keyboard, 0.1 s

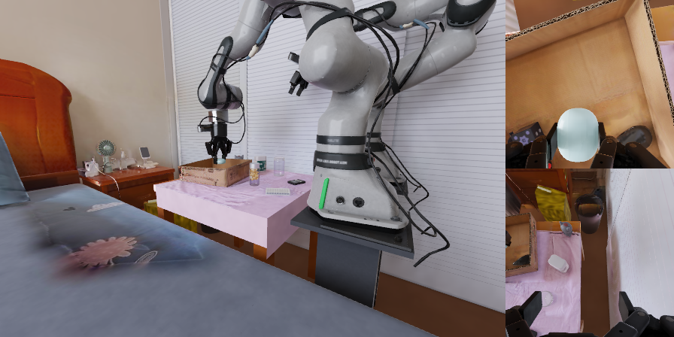R 210 -162 1117, -38 88 29, 59 -1 81, 89. L -154 156 963, 0 100 -1, 69 0 72, 47. Camera 234, 0 19 98, 100 0 0

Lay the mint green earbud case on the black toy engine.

L> a3 r3 s4 e10 x40
